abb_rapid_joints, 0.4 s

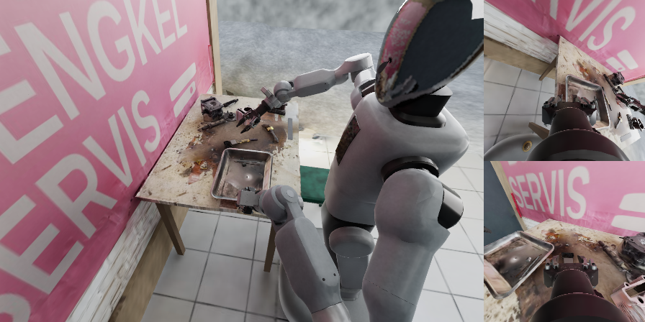R joints -103 8 54 93 64 -9 -32, 497 -424 96, 68 44 -59, 53 -85 -1, 63. L joints 27 -37 23 -130 -123 10 -57, 418 29 93, 51 -48 -71, 2 -82 57, 31. Camera 304 545 803, 13 -71 -69, -98 -19 0
T_ROB_R: MoveAbsJ [-103.2,8.3,53.9,92.9,64.4,-9.0,-31.7], vmax, fine, tool0;
T_ROB_R: g_MoveTo 62.9;
T_ROB_L: MoveAbsJ [27.3,-37.5,22.7,-129.9,-122.8,10.2,-57.0], vmax, fine, tool0;
T_ROB_L: g_MoveTo 31.0;

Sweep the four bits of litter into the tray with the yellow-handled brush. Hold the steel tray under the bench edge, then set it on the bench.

T_ROB_R: MoveAbsJ [-103.1,8.3,53.9,92.9,64.4,-9.0,-31.6], vmax, fine, tool0;
T_ROB_R: g_MoveTo 63.6;
T_ROB_L: MoveAbsJ [27.4,-37.6,22.6,-129.9,-122.8,10.2,-57.1], vmax, fine, tool0;
T_ROB_L: g_MoveTo 31.6;
